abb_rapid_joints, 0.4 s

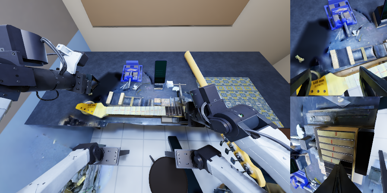R joints 22 52 42 -56 10 111, 201 -198 127, 43 -1 -90, -90 2 -43, 2. L joints 6 63 74 -64 13 17, 274 244 272, 61 -16 -78, -26 -97 -1, 71. Camera 35 0 570, 49 3 -87, 3 -100 -2
T_ROB_R: MoveAbsJ [21.9,52.0,42.2,-56.5,9.7,111.1], vmax, fine, tool0;
T_ROB_R: g_MoveTo 1.9;
T_ROB_L: MoveAbsJ [6.5,62.7,73.6,-63.8,12.8,17.3], vmax, fine, tool0;
T_ROB_L: g_MoveTo 71.4;

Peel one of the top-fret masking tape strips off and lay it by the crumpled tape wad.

T_ROB_R: MoveAbsJ [18.4,60.1,54.3,-60.8,7.6,107.2], vmax, fine, tool0;
T_ROB_R: g_MoveTo 0.0;
T_ROB_L: MoveAbsJ [-1.6,55.1,57.9,-41.4,16.9,20.7], vmax, fine, tool0;
T_ROB_L: g_MoveTo 52.8;
